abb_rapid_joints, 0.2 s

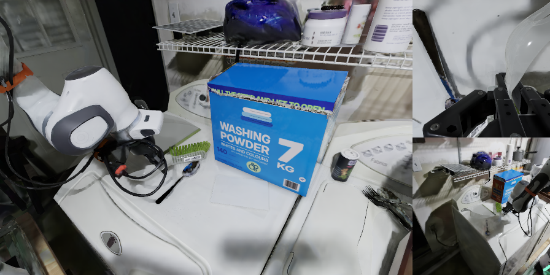R joints -3 -1 -7 -160 -8 178 8, 451 -57 20, 29 -4 -96, 15 99 0, 10. Camera 200 -482 451, 61 55 -57, 63 -77 -7
MoveAbsJ [-2.6,-1.0,-6.6,-160.3,-8.1,178.1,8.1], vmax, fine, tool0;
g_MoveTo 9.8;

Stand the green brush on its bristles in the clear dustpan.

MoveAbsJ [-2.5,-4.6,-6.5,-160.6,-8.0,174.7,7.7], vmax, fine, tool0;
g_MoveTo 0.2;
